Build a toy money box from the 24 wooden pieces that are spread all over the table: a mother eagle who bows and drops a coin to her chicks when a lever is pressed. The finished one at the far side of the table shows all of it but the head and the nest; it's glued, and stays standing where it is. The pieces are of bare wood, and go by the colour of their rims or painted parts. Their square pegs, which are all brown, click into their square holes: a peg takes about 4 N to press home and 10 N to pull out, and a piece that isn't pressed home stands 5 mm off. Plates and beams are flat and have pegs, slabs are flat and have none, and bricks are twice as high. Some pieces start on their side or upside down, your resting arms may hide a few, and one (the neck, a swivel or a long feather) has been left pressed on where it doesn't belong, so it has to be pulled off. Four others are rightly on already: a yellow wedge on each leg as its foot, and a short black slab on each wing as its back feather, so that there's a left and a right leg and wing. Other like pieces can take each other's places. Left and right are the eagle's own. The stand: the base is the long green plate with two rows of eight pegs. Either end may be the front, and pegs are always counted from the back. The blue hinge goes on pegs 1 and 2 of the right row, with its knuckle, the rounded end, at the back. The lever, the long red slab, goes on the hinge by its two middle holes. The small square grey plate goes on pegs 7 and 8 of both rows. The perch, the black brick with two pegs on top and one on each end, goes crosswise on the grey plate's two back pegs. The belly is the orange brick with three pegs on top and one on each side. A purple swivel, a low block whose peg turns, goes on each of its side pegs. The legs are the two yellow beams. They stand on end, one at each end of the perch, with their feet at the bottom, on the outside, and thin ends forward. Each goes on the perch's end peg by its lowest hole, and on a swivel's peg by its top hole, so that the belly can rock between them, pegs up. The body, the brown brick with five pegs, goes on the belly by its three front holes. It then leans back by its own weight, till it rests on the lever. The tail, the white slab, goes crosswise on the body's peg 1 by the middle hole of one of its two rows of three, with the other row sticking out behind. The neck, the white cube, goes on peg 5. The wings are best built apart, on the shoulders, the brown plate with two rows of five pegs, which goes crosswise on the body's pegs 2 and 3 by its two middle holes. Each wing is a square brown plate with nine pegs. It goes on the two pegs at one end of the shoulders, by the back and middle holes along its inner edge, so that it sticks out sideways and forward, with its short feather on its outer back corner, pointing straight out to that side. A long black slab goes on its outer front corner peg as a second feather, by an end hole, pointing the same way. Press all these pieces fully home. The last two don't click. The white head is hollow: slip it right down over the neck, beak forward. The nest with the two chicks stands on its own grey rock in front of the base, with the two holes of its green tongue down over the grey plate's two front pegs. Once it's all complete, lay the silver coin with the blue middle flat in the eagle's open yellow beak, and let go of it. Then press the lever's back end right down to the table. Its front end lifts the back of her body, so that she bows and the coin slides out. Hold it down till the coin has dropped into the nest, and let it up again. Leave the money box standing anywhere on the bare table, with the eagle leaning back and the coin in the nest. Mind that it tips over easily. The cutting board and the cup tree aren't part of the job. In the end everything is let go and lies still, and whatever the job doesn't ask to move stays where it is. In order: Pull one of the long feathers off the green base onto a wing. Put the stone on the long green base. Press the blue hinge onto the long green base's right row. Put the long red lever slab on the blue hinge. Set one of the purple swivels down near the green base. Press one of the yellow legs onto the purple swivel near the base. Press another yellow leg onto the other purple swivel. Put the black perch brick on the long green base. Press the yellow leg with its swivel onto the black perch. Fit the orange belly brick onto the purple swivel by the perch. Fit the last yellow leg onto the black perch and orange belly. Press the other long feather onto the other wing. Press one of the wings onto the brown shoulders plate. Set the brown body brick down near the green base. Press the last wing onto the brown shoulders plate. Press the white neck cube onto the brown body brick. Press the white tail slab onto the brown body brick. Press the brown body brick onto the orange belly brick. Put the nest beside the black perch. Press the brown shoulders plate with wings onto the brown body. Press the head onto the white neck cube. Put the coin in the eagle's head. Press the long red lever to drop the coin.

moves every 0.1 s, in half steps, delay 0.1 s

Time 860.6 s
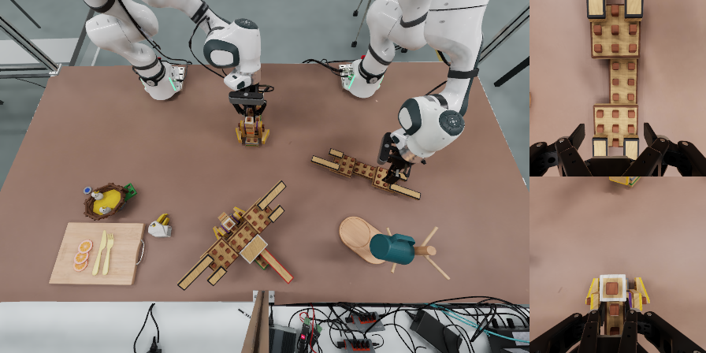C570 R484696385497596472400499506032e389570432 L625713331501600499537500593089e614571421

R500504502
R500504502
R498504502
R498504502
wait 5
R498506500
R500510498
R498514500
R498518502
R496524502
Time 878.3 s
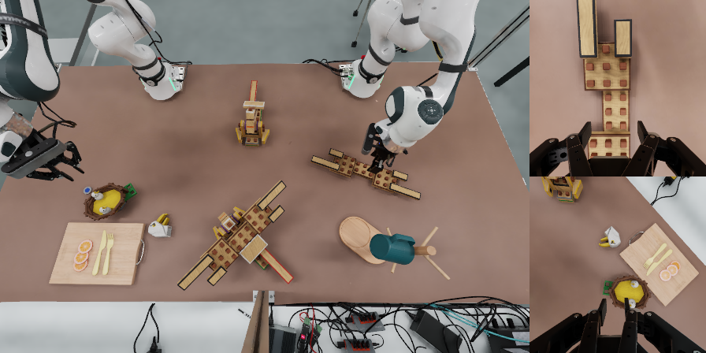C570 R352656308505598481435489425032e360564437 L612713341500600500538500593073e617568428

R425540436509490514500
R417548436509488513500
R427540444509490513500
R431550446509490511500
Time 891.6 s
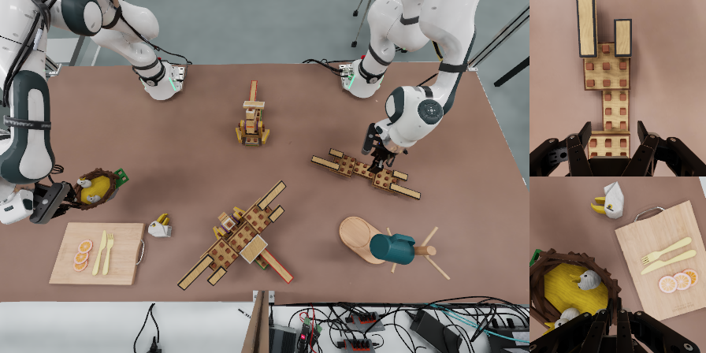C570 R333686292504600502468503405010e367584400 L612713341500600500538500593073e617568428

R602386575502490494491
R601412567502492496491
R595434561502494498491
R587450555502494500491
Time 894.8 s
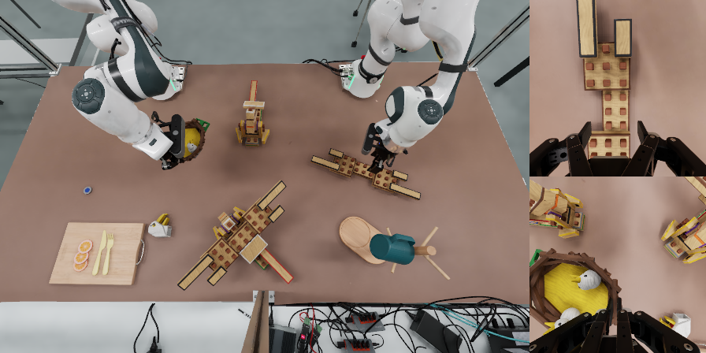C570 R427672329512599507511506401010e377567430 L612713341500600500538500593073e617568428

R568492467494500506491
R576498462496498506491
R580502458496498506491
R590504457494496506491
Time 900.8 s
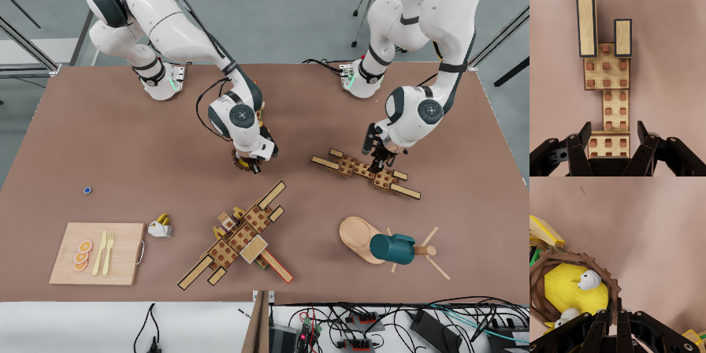C570 R486710336500600500544500410010e411591415 L612713340500600500538500593073e617568428

R504502498
R504502498
R504502498
R504500498
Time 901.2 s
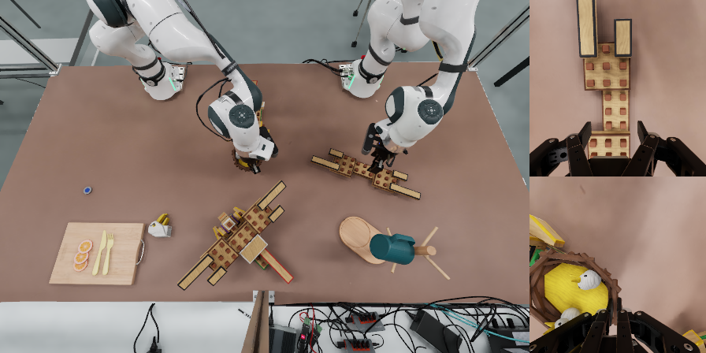C570 R486711336501600500544499410010e411591415 L612713340500600500538500593073e617568428

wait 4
R502502500
R504504500500500498491
R504506500
R502508500
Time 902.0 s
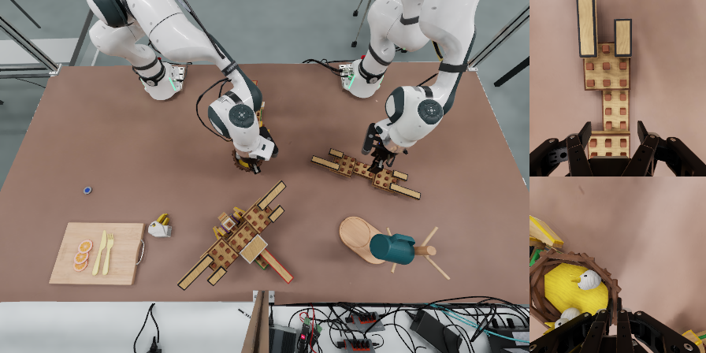C570 R486711336501600499544499410010e411591415 L612713340500600500538500593073e617568428

R502508502
R500508500
R502506500
R502504500
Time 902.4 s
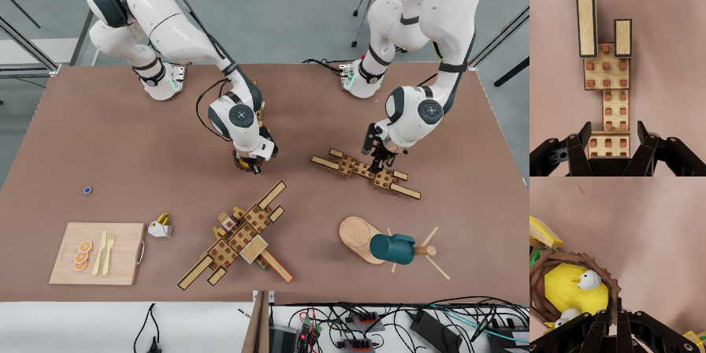C570 R486712336502600499544498410010e411592415 L612713340500600500538500593073e617568428

R502504500
R502504500
R502504500
R502504498
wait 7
R504496500
R504490500
R504492500
R504494498
R504496498
R504498498
R504498498
R504498498
R504498498
R504498498
R504498498
R504498498
R504498498
R504498500
hold
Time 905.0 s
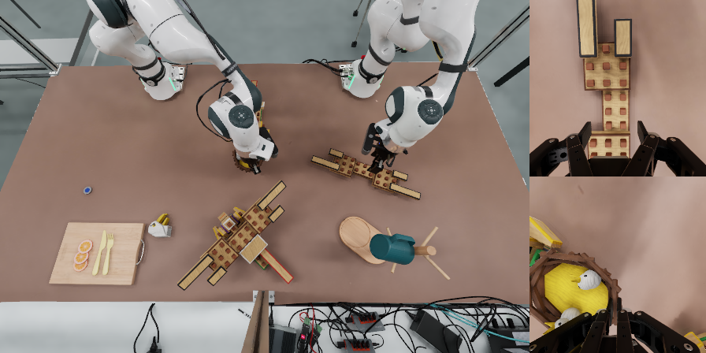C570 R487712336502600499544498410010e411592414 L612713340500600500538500593073e617568428

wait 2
R500504500
R500504500
R500506500
R500506500
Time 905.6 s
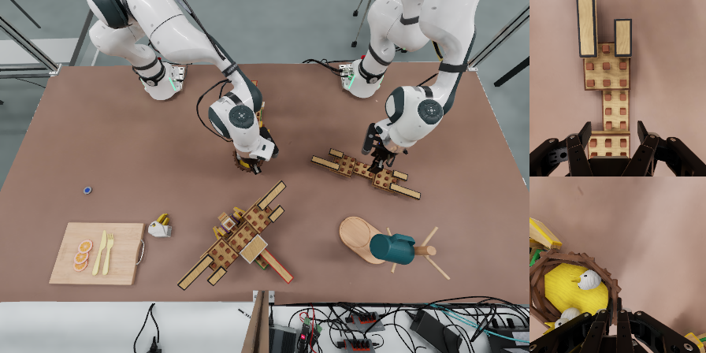C570 R487712336502600499544498410010e411592414 L612713340500600500538500593073e617568428

R500506500
R500508500
R500508500
R500508498
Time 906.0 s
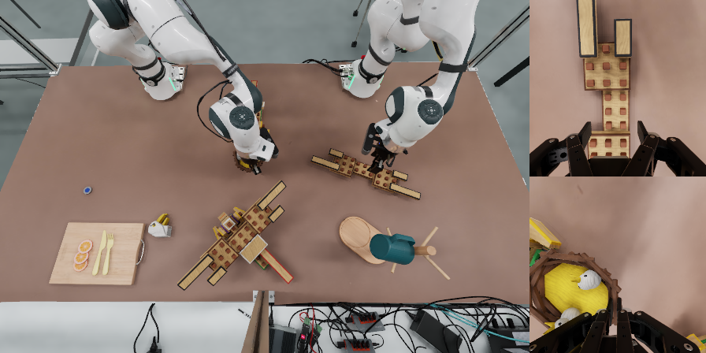C570 R487713336502600499544499410010e412592414 L612713340500600500538500593073e617568428

R500508498
R500508498
R500508498
R500508498
R500508498
R502506498
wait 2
R502492500
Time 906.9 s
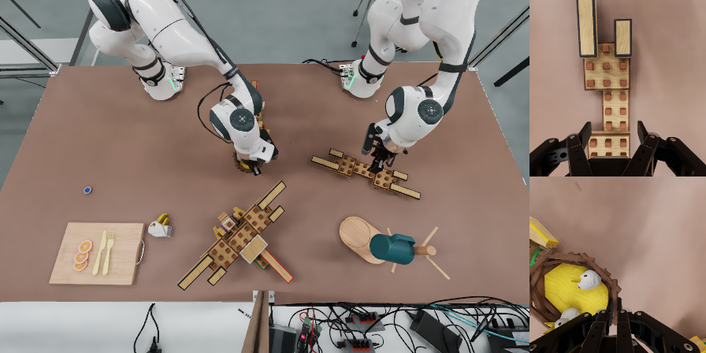C570 R487715336502600499544499410010e412593414 L612713340500600500538500593073e617568428

R502492500
R502492500
R500496502
R500500502
R498504502
R498508502
R498508502
R498508502
R498508502
R498508502
R498508502
R498508502
R498506502
R498506502
R498506502
R500504500
R500502500
R500500500
R500500500500500500514
R500500500500500500512
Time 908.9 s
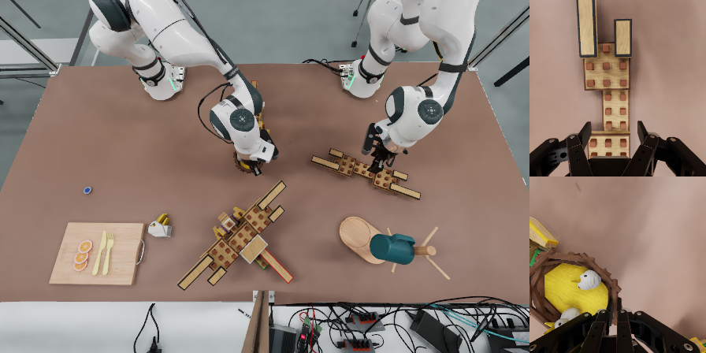C570 R487715336502600499544498410010e412593414 L612713340500600500538500593073e617568428

R500500500500500500512
hold
R496500504
R496498504
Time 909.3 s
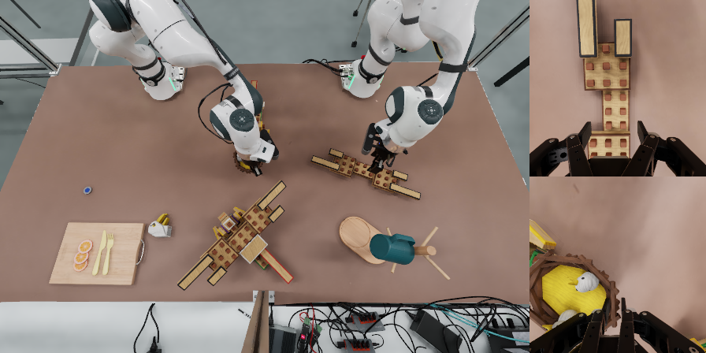C570 R488715335503600499544497410022e412594413 L612713340500600500538500593073e617568428

R496498504
R496498504
R494498504
R494498502
R496498502
R496492500
R498486500
R498474498
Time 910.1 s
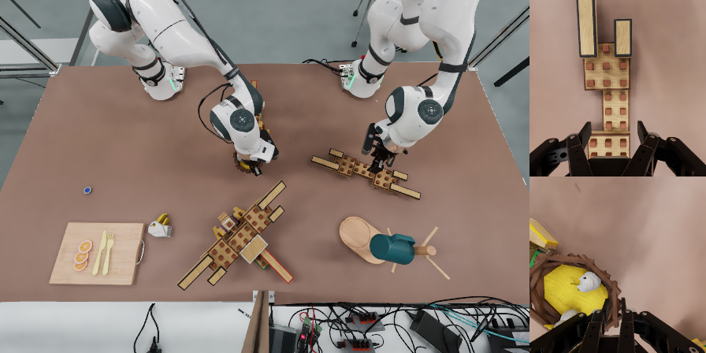C570 R487715336502600500544499410022e412593414 L612713340500600500538500593073e617568428

R498462498
R498444498
R496432498
R496422498
R494418498
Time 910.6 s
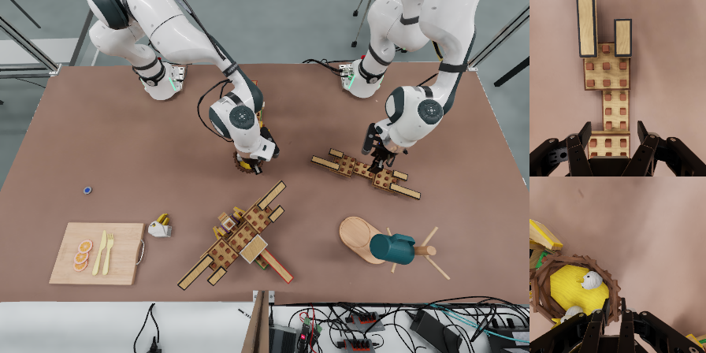C570 R488710336503600500544499410022e411592414 L612713340500600500538500593073e617568428

R492438498
R490458497
R490478495
R490490495
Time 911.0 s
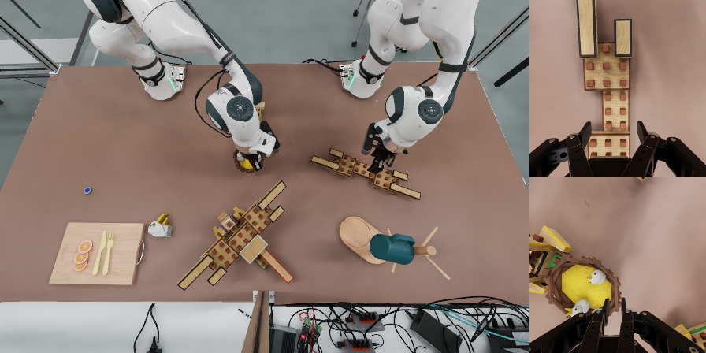C570 R488702336503600500544499410022e409589416 L612713340500600500538500593073e617568428

R490494495
R490494493
R490494495
R492494496
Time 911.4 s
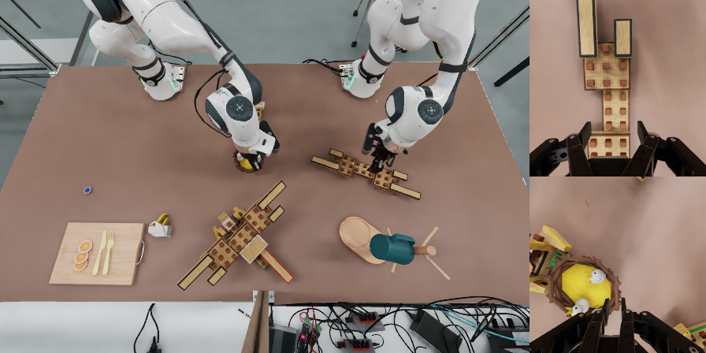C570 R488702336503600500544499410022e409589416 L612713340500600500538500593073e617568428

R494494498
R496494502
R498494502
R500496504
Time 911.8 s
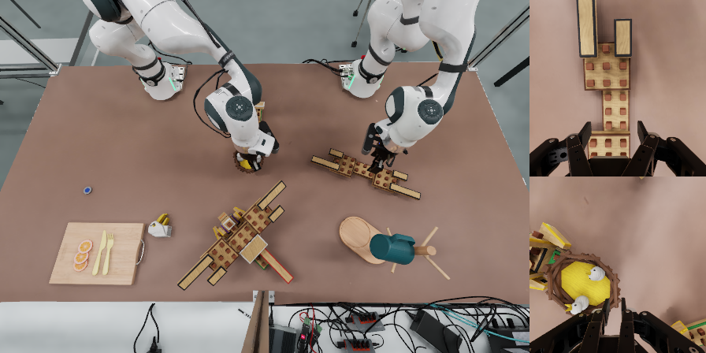C570 R487702335502600500544499410022e409588416 L612713340500600500538500593073e617568428

hold
hold
hold
R498504502
